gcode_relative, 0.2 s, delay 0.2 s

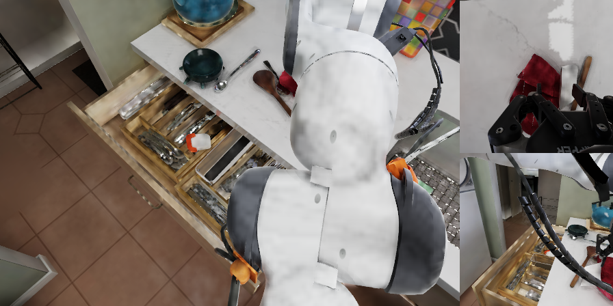R 496 -514 336, -8 -2 -100, -18 98 -1, 57. Camera 167 -13 952, 43 -24 -87, -51 -86 -2

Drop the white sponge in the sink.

G91 G1 X8.6 Y6.7 Z0.5 A0.3 B-0.8 C0.2 S52.2
